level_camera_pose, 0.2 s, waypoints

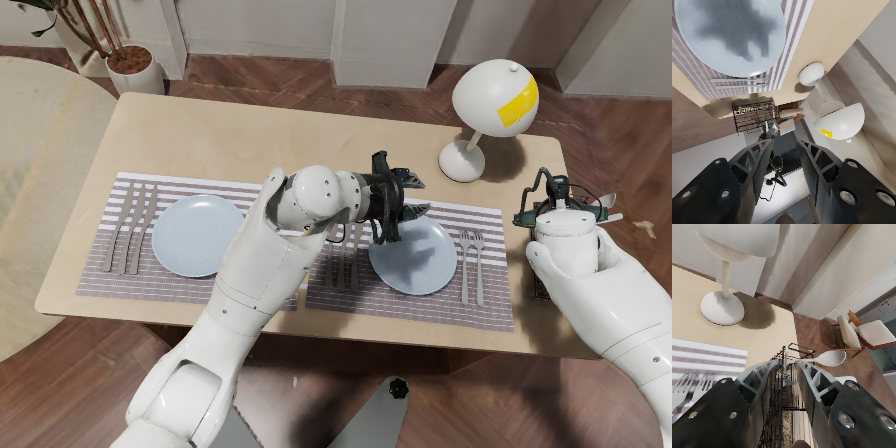R 493 669 430, 44 59 68, 86 -49 -14, 27. L 208 605 392, 83 44 35, -19 -37 91, 28. Camera 849, 8 88 48, 100 -9 0
R623667357544559568586451486027 L552651348583544535481463591028

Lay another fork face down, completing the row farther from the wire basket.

R624668358544559568586452486028 L552651348583544535482463591028
